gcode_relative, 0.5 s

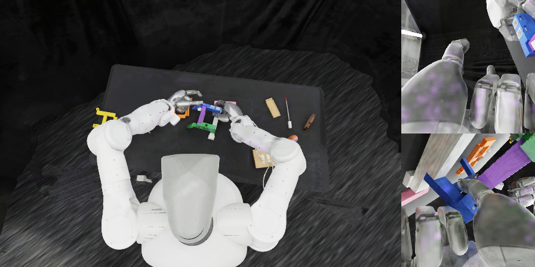R 555 -81 60, 22 75 -62, -95 31 4, 9, tips -39 -87 194, -40 -102 194, -24 -78 98, -3 -82 92, 18 -87 80. L 553 -8 185, -4 -98 -21, 80 9 -60, 55, tips -51 61 200, -50 127 200, -25 75 101, -5 78 96, 15 80 86. Camera 42 -27 1288, 30 1 -96, 2 -100 -1

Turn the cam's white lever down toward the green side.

T1 G91 G1 X0.0 Y0.0 Z0.0 A0.0 B0.0 C0.0 S0.0
T2 G91 G1 X1.1 Y0.1 Z-11.4 A0.0 B-0.7 C0.1 S58.4
